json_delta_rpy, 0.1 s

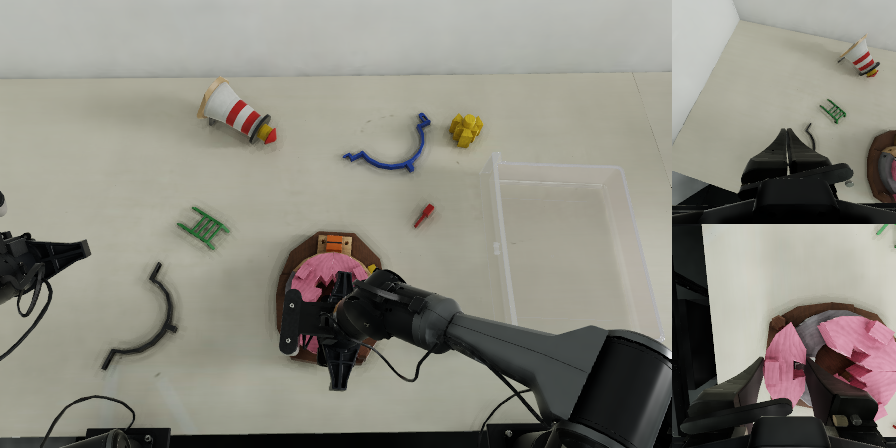R 170 1 69, 2 27 -96, 100 -7 1, 50. L 246 369 234, 53 17 -83, 28 -96 -2, 0. Camera 9 -10 834, 42 -1 -91, -1 -100 0

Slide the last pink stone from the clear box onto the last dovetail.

{"right": {"grip": 0.39}}
